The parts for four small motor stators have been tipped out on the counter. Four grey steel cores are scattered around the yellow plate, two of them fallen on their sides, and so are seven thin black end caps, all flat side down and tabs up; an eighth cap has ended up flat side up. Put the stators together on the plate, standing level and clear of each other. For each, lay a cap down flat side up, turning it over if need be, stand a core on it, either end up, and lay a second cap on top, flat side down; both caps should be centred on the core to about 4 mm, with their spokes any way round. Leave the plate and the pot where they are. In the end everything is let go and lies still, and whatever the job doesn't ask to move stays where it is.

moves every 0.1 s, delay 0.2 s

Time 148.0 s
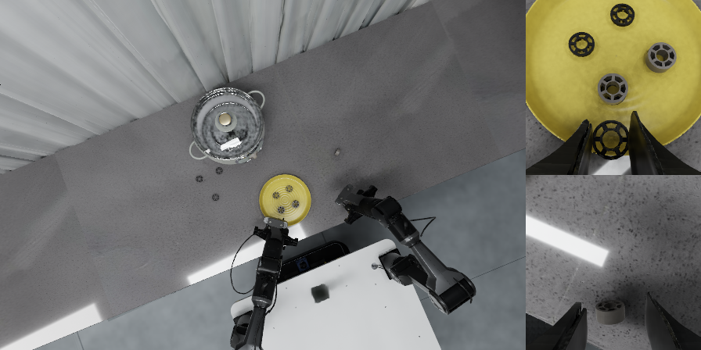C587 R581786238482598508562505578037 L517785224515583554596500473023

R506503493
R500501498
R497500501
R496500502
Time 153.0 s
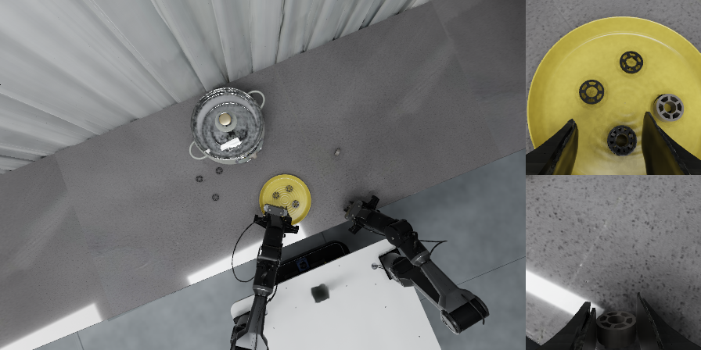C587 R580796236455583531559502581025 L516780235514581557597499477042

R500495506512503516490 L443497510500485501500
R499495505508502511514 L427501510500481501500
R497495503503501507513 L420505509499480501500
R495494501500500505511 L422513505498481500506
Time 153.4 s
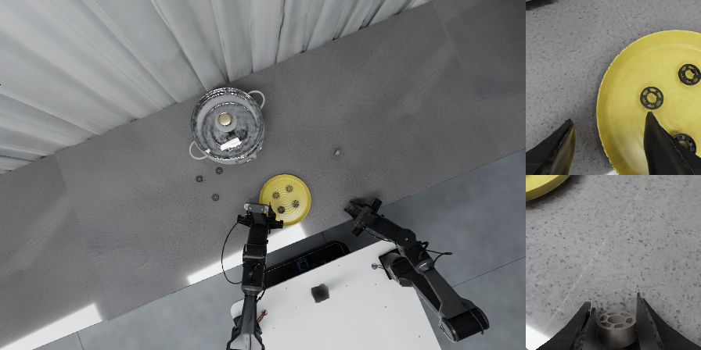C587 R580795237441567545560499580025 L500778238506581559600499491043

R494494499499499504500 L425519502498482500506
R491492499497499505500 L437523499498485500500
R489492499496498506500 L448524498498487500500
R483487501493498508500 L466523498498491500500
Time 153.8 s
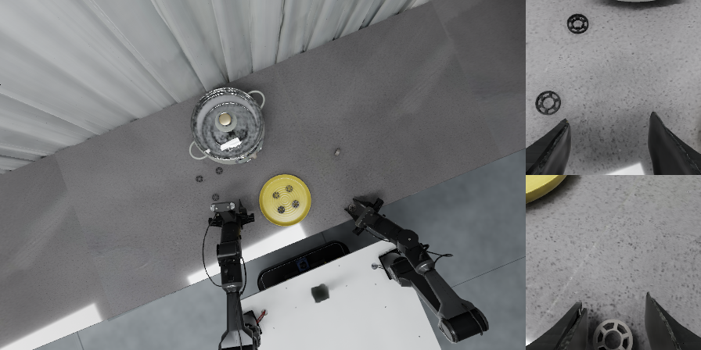C587 R581795238441565548561497579036 L475781238493581558599499513049

R477482502491497509500 L478521498498494499500
R471480503486497510500 L489515499499497500500
R468480502482497510500 L494510500
R467482502477499508500 L497507500
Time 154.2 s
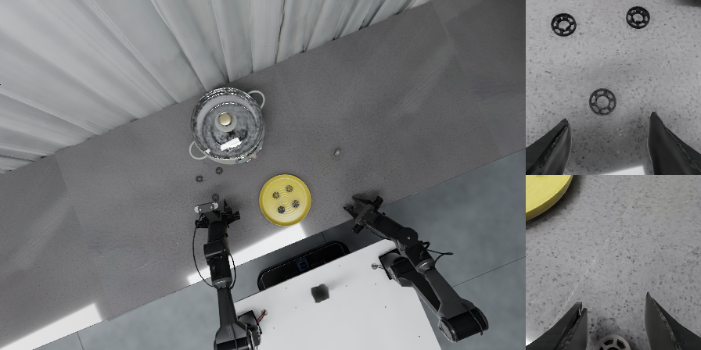C587 R578791240440565547562502578036 L464786238487582555597500523049

R468483504474501506500 L498506500
R474486507472506502500 L498507500
R479489511472510498500 L498506500
R487493517473516494500 L498505500
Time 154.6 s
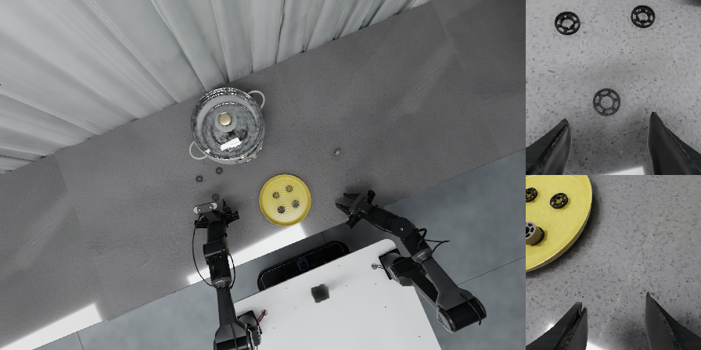C587 R570786243436569534562521575036 L463787238487582556597500523049

R492497522475521491500 L498504500
R498498530480527490500 L499502500
R502498536484531488500
R506497544489536488500
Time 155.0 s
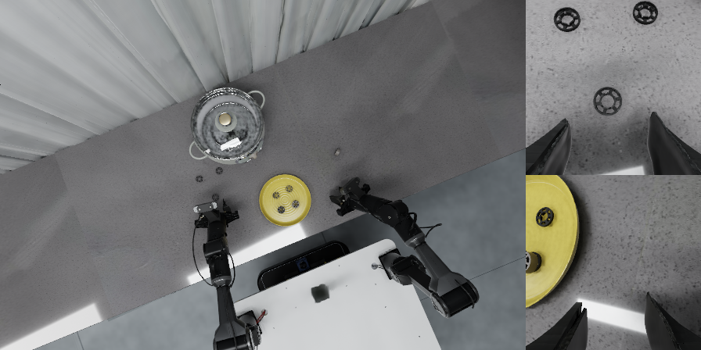C587 R566784248447582522576533556036 L463788238487582555597500523049

R508496550493539488500
R510496554499541489500
R510496555503542490500
R509497549507536492500
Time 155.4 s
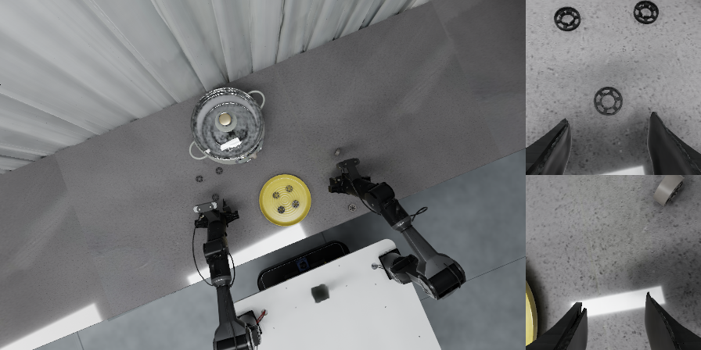C587 R568785262471592527595524518036 L463788238487582555597500523049

R508497544508531493500
R506496532508521495500
R505494523507514497500
R504490513506507498500
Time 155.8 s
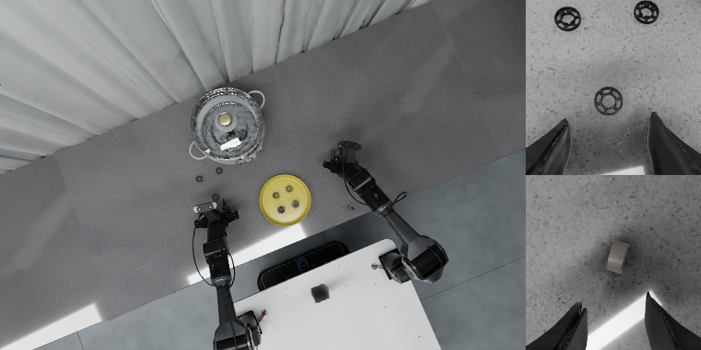C587 R570788276494593536597514480036 L463788238487582555597500523049

R503488508505503499500
R503486506504501499500
R503486505504500499500
R503486505504500499500
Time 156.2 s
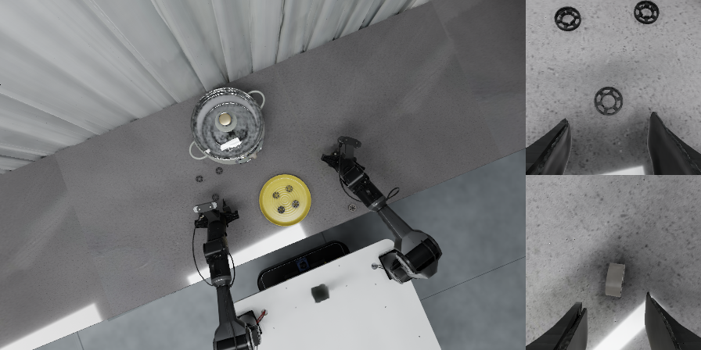C587 R570790279500592538595512472036 L463788238487582555597500524049

R503487505504500499500
R503488504504500500500
R502490502503500500500
R501493501
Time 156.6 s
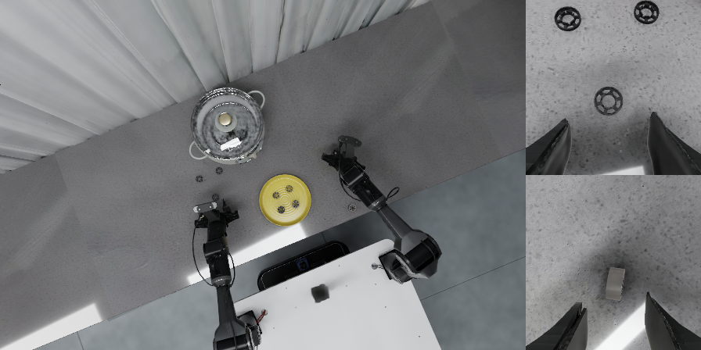C587 R571789280501592540595511472036 L463788238487582555597500524049

R500496501
hold
hold
hold
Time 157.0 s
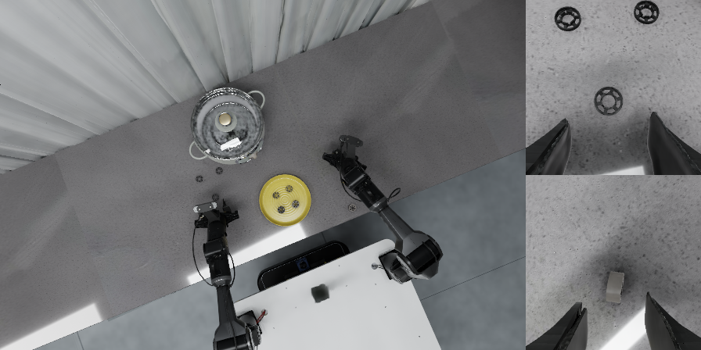C587 R571787281501591541595512472036 L463788238487582555597500524049

R501500504500500499500 L498500505
R502502508499501497500 L497501510
R503506515498501494500 L495504517
R504514518496501491500 L493506521
R505521515496501491500 L494512517
R506525510497501492500 L495516512
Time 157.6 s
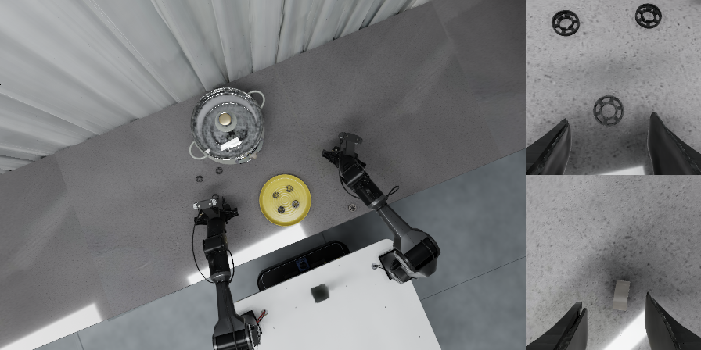C587 R570786284503591542595510471036 L462790241487583555597500524049

R506521505498501495500 L497511507
R505516503498501497500 L498506505
R503510502 L499501502
R503508502
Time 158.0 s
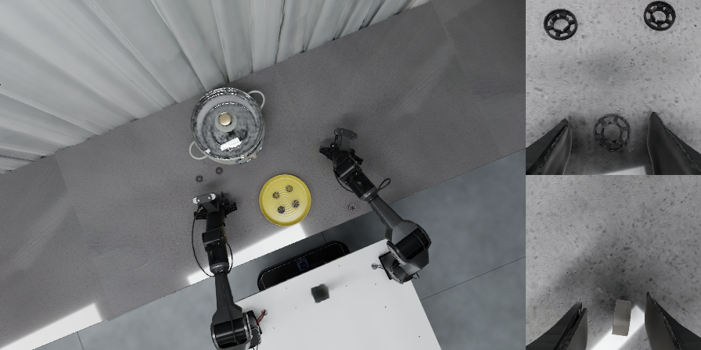C587 R571791286510591539596503471036 L461796244487583554597500524049

R503506501
R503505501
R503505501
R503505502
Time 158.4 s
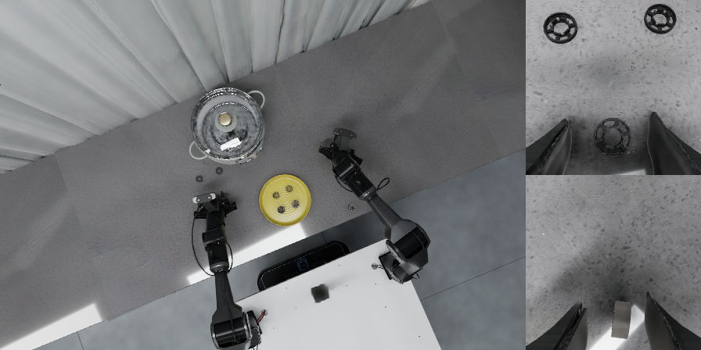C587 R571792286510592539595502470036 L461796245486583555597500524049

R503504502
R502504501
R501502500
hold
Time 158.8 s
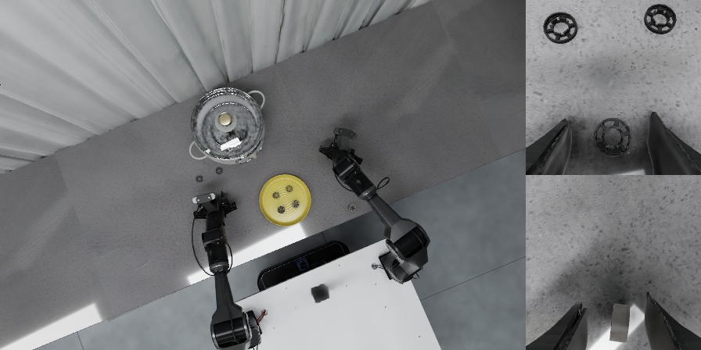C587 R572793287511592538595502470036 L461796245487582555597500524049

hold
R501501500500500500464 L500503500499500499500
R501501500500500500464 L501506500
R500500500500500500478 L500507499498500499460
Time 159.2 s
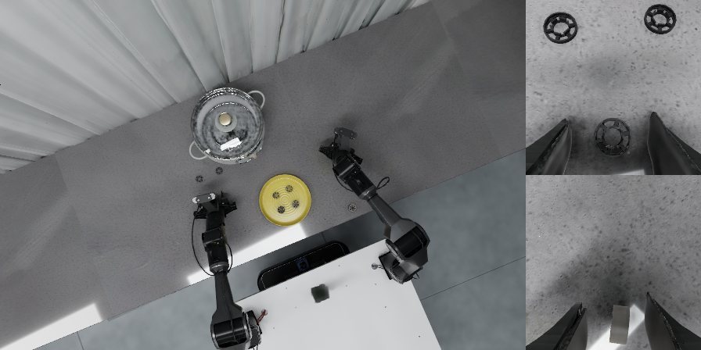C587 R572793287511592538595502470029 L461796245487582555597500524049

R500500500500500500489 L500508499498500499460
R499498500502500506489 L500506499498500500464
R498497500504499512489 L500504499498500500477
R499497501508499524490 L500502499499500500477
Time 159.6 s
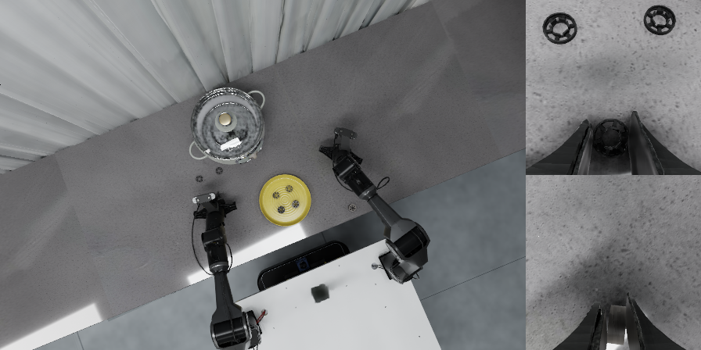C587 R572794287510592539595502470012 L461796245487582555597499524023

R498497500511499534490 L501501499499500500477
R499497501513499539490 L501486499502500501490
R498497502514499540490 L501470500504500501490
R497498503511500532490 L508464499504502501490
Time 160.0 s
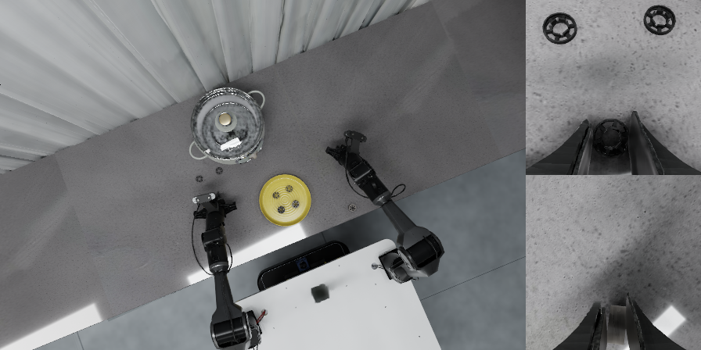C587 R573794287488588546592528472012 L461796245487582555597499524023

R497499504509501525490 L514461500503503501490
R496499504505502516514 L529465501502507501490
R497498504503502509510 L543468501501510501490
R503497502501503505508 L560473499501514501490
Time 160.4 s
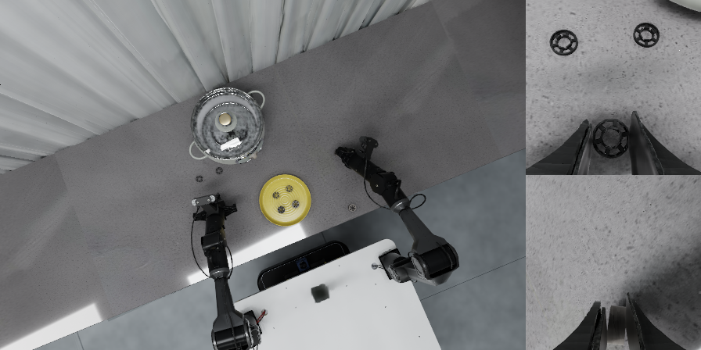C587 R573794286460574554578559478012 L463788244488581557597499522023

R510494502502503503500 L570476497501516500490
R508492502502502502505 L576480494501518500490
R502489503503500501505 L579485489501519500490
R497486502504495499509 L579492483500519500490
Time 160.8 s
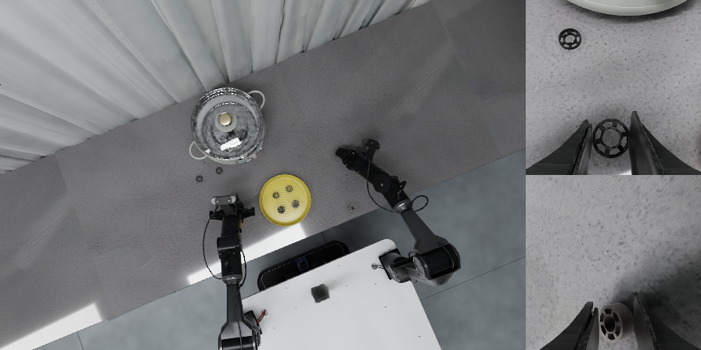C587 R575795285457573554576561478022 L481781244497580559600499507023

R494484500505491497506 L578497479499519501490
R492481498507486493509 L574503476498519501490
R492478498509482490506 L570507474498518501490
R493479496511478485509 L558510475497515501490
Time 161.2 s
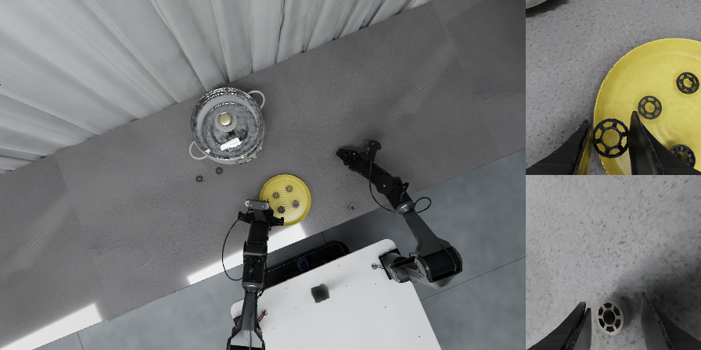C587 R575793284457573553580558486032 L507779239510580559599499485023

R493481495512474482506 L548512478498513501490
R495485494511473481509 L532511486499509501490
R496489495510473480506 L522510492500506500490
R497493496508477483500 L512505497501503500490
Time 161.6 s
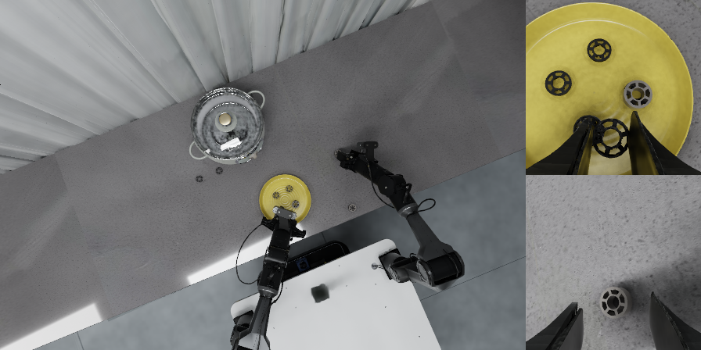C587 R576789282458577549590541513043 L525783231519583553595499468023

R496496498507481486500 L507502500
R495496500505487492500 L505500501
R493496501504491496500 L504500501
R492495502502495500500 L504500501
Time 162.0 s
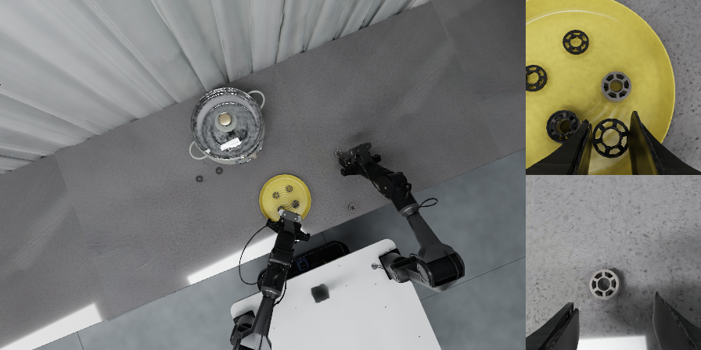C587 R578789279464582543590519539047 L528785229520583552594499465023

R491494503501498502500 L504500501
R491493504501500504500 L503500501
R491494504501500504500 L502500501
R490494504501500504500
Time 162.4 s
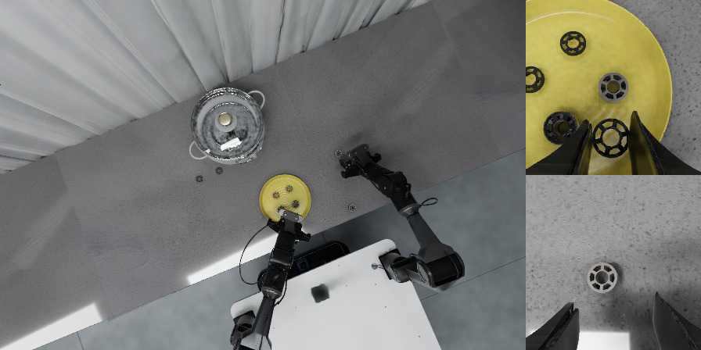C587 R578790279465584542588514546047 L529785229521583552594499465023

R490494504501501504500
R492496503501501504500
R494498502500501503500
R497499502
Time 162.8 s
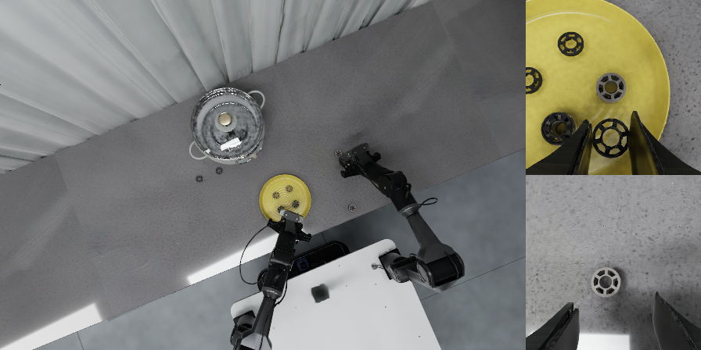C587 R577788279464583543587514546047 L529785229521583552593499464023

R498500503
R500500502
hold
hold
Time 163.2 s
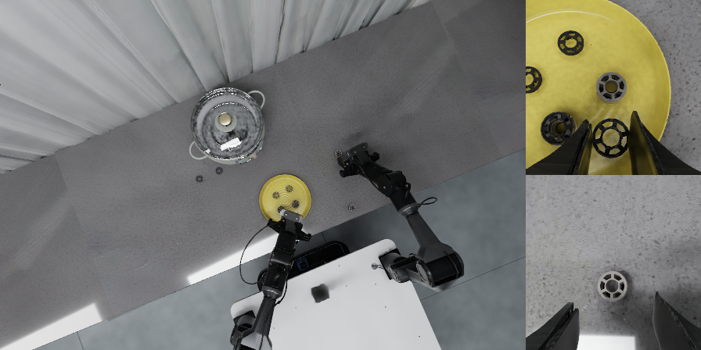C587 R576788280462582543587516546047 L529785229521583552593499464023

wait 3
R496501504 L501500503
R493501507 L502500506
R489506513 L504501512
R487511516 L506502516
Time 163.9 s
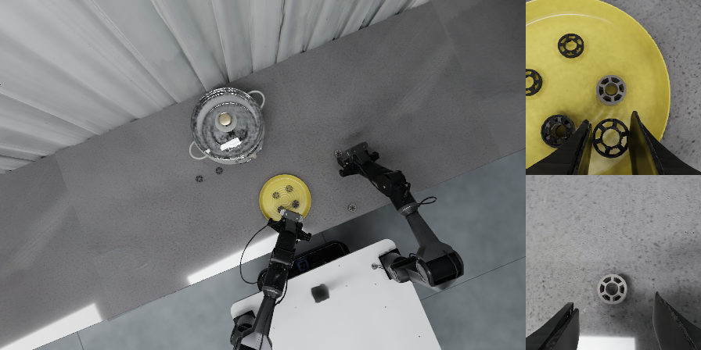C587 R576788280462582543587516546047 L529785230521582553593499464023

R491518513 L507505518
R495521509 L507508518
R498517505 L505512512
R499512501 L503513507
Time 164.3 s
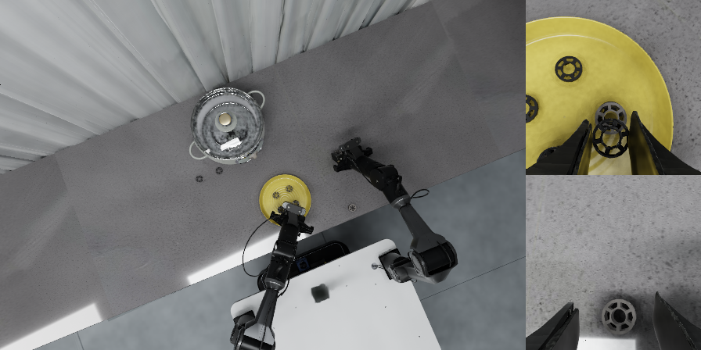C587 R572793285462582543587517546047 L532786236521582553593499464023

R500508498 L501509503
R501504498 L501504502
R501502498 L500500500
R501501497
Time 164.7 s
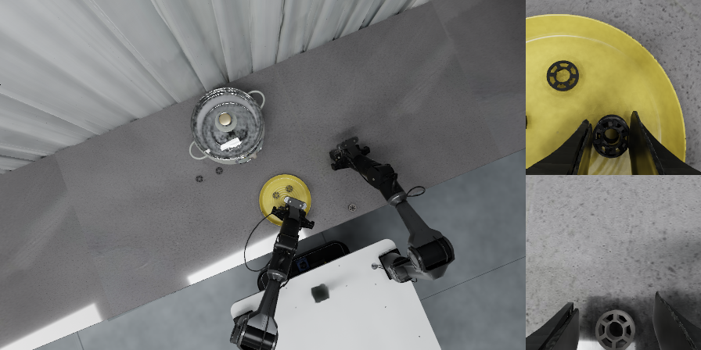C587 R571796286462582543588516545047 L533790239520583552594499465023

R501501497 L500498498
R502501497 L499498498
R502501498 L499499498
R501501498 L499499498
R501501497 L499499498
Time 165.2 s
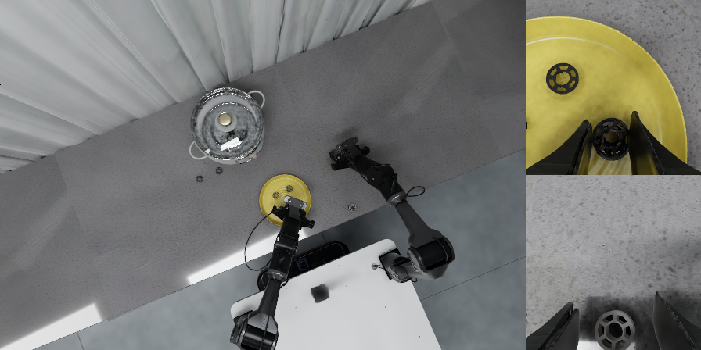C587 R571796286462582543588516546047 L533791239520583552594499465023

R500501497 L499498499
R501501498 L500498499
hold
hold
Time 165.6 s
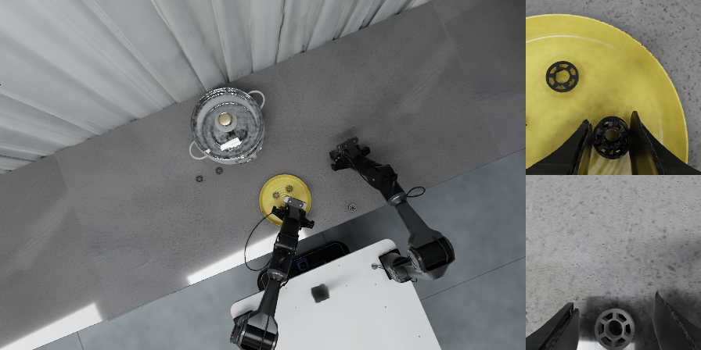C587 R571796286462582544588516546047 L533791239520583552594499465023

hold
hold
hold
R500503499 L500500500500500500516
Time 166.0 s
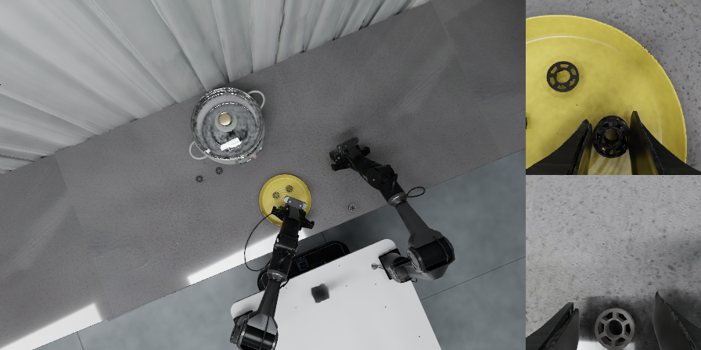C587 R571796286462582544587516546047 L533790239520583552594499465023

R500506499 L500500500500500500516
R500507499498500500460 L500500500500500500514
R500508499498500499460
R500506499498500500467 L500489500501500499500
R500504500499501500476 L499477500503500499500
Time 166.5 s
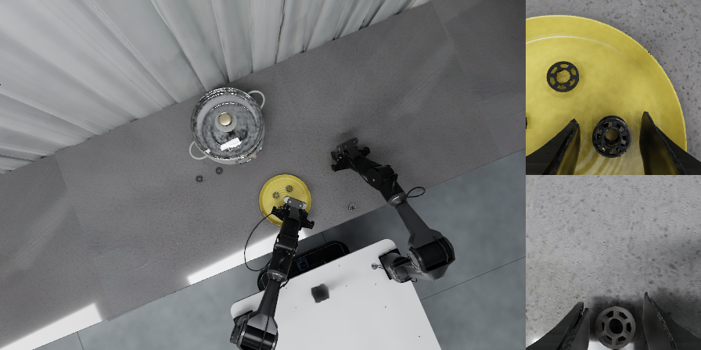C587 R571797285462582543587516546030 L533790239520583552594499465038

R500502500500500500476 L493471503503498499500
R500500500500500500476 L486470507502496499500
R500485500502500501490 L471475514501492500500
R500469500505500502490 L457480521500489500500
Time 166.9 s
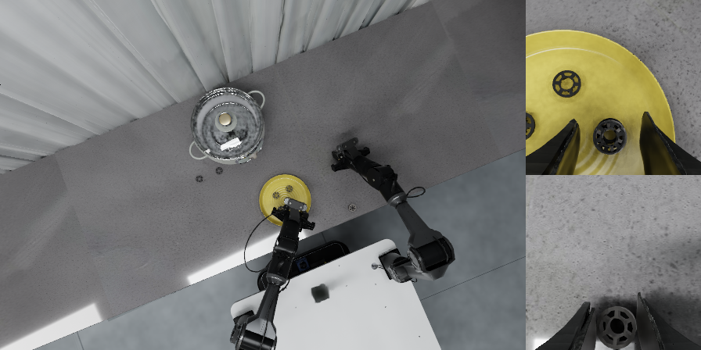C587 R571797285462582543587516546025 L533784239521581555594499465038

R494461496505498502490 L440485526499485500500
R488458493505497501490 L431489529499483501500
R473463483503492500490 L424496528499481501500
R459467474503488500490 L421502526499481501500
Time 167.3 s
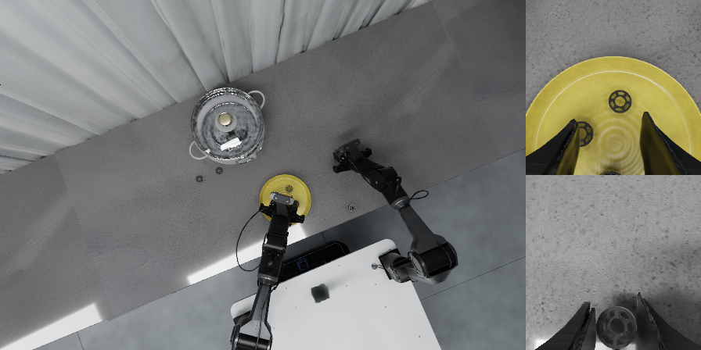C587 R571791283461581544587517547025 L519777245515580558597499476038

R446475461502483500490 L418504521499481500500
R439481453502481501490 L417505518499481500500
R438489447502479501490 L417507513499482500500
R440495445501479501490 L417510510498482500500
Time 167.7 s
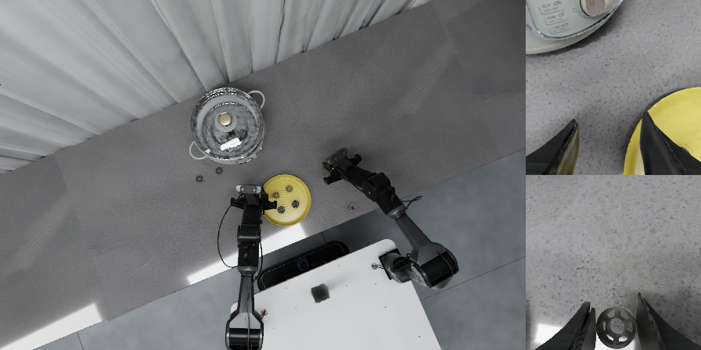C587 R557784273455581537578516560025 L494776253502580560600499497038

R451502452501482501490 L420515505498483500500
R460507458500485500490 L422518502497483499500
R473510472500490500490 L434520499497486499500
R482511485501494501490 L444520499498488499500
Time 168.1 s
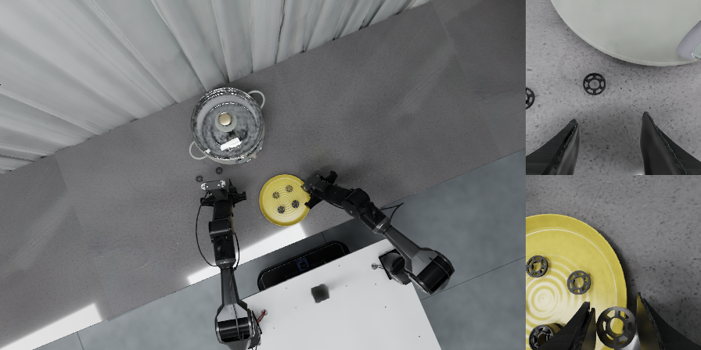C587 R539784254448582525562516576025 L467780255490581558599500517038

R490507496 L462517498499492499500
R493502502 L475514500500494499500
R494498505 L486506502501497500500
R495498506 L493502502
